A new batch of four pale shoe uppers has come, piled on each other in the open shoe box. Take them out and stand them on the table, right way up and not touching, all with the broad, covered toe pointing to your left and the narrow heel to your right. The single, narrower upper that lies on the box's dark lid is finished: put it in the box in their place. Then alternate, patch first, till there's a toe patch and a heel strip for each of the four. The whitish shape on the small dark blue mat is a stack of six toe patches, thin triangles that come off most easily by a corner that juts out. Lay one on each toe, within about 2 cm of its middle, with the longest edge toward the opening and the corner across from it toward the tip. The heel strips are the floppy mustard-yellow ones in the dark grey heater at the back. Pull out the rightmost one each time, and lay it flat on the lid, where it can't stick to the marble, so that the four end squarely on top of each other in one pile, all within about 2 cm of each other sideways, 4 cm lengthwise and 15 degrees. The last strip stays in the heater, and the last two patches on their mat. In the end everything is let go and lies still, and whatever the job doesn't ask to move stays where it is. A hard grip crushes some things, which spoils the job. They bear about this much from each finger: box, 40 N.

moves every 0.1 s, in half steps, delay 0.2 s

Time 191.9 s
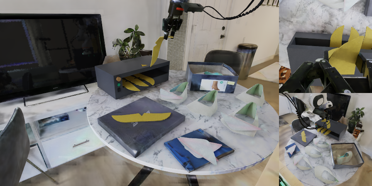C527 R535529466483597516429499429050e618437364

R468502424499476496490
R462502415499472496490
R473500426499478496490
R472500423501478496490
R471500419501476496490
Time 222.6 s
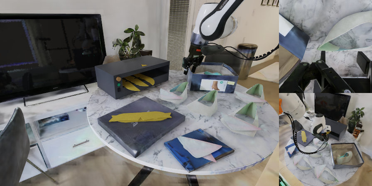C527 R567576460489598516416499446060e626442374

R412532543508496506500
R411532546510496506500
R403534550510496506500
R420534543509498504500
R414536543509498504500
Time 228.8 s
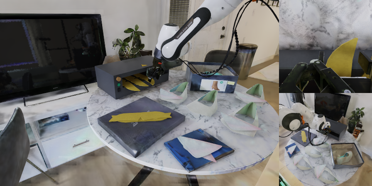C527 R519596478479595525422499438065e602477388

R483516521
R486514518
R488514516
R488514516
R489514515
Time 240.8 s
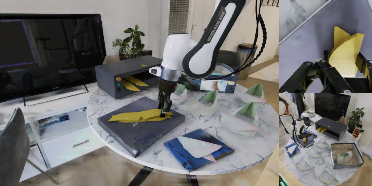C527 R523603396486599498508499400060e601453371

R502494501
R502494501
R502494501
R504496499
hold
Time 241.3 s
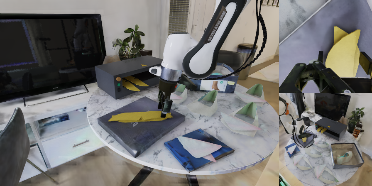C527 R523602396486599499507500400067e602453371

hold
hold
hold
hold
hold
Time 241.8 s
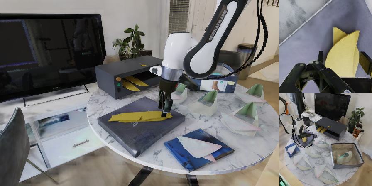C527 R524602396486599499507500400067e602452371

hold
hold
hold
hold
hold
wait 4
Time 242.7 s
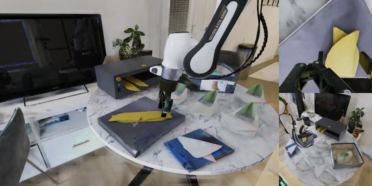C527 R523602396486599499507500400067e603451371

R501474498
R505446495
R523432478501500498500
R547428459500498494500
R564434444502498491500
R577454431502500491500
R582472427502500491500
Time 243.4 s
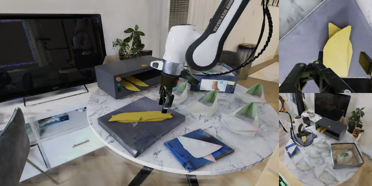C527 R526593391486599498507499400067e607445367

R586486424502502491500
R562490445503504495500
R554492445503504497500
R551494443503504497500
R558496437503502497500
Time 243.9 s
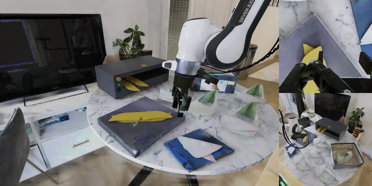C527 R539592380492600497507498400067e611438359

R546494453
R548494455506502499500
R552494454508502498500
R558494444507502496500
R544492456506502499500
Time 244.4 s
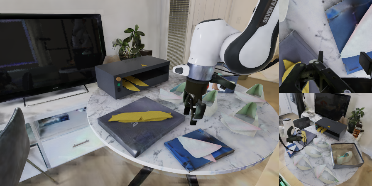C527 R550593367496600497506497400067e612434353

R542492456506502499495
R538490463506502500495
R539492465506502500495
R533492467506500500500
R526492473506500500500
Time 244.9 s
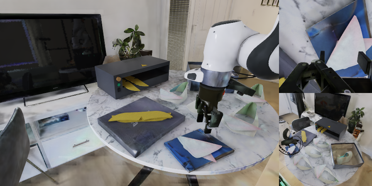C527 R559594358499600497505497400062e613432349

R512490484505500503500
R506490490505500503500
R504490493505500503500
R504492493
R504492491
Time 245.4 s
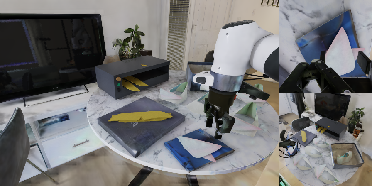C527 R564594354501600498505498400061e613431346

R504492491
R504492491
R500492494
R498490499
R492490502
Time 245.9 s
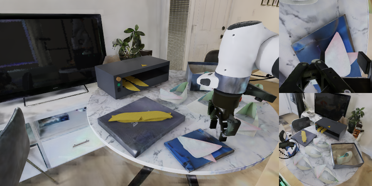C527 R566595351502600498505498400061e614430344

R489490505
R489490505
R489492505
R491492504
R494494501
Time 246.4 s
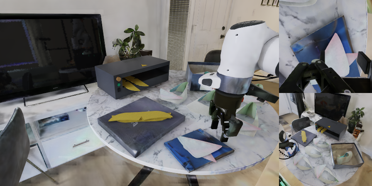C527 R566594351501600499505499400061e614430344

R498496500
hold
hold
hold
hold
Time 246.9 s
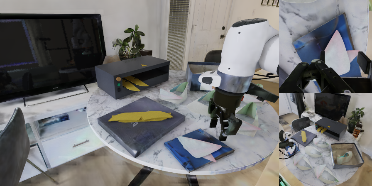C527 R565593351500600500505500400061e614430343

hold
R502524501
R504546501
R504546499
R501560498
R494564501
R493564504
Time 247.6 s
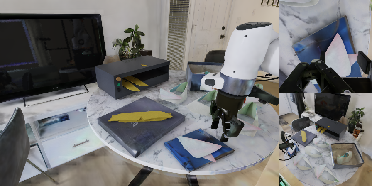C527 R567596351498600501505501400061e610432343

R493562504499502496500
R493558506
R493546506
R494542508
R494538510
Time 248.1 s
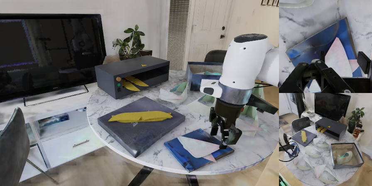C527 R567604350499600500504500400061e601437344

R494538510
R496538509
R496536507
R496532507
R496530507
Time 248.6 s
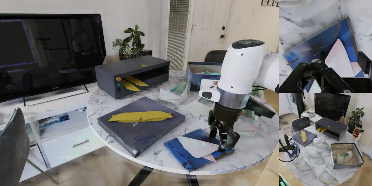C527 R567607351499600500504500400061e596440343

R496524509
R496522509
R498520509
R498520507
R498518507
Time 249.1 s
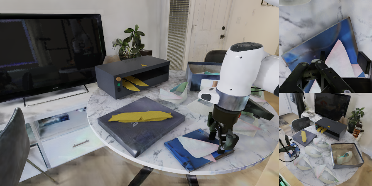C527 R567608351499600500504500400061e594442343

R497514503
R499508502
hold
hold
R500496498
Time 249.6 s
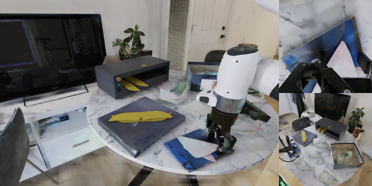C527 R567610352500600500505500400061e592443343

R500496498
R500496498
R500496500
R500496500
R500496500
R500496500
R500496500
R500496500
R502496500
R501496498
R501496498
